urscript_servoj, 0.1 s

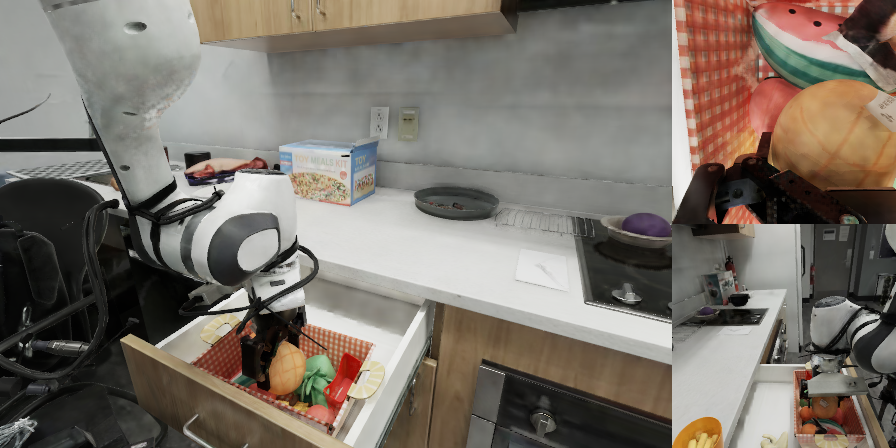R joints -1 16 8 -149 -11 164 86, 425 69 102, 0 -1 -100, 93 37 -1, 89. Camera 173 -346 551, 64 68 -36, 73 -69 -1
servoj([-0.0103, 0.2726, 0.1397, -2.6052, -0.1865, 2.8629, 1.5049])
rq_move(0)

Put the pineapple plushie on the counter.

servoj([-0.0092, 0.2735, 0.1380, -2.6065, -0.1875, 2.8668, 1.5055])
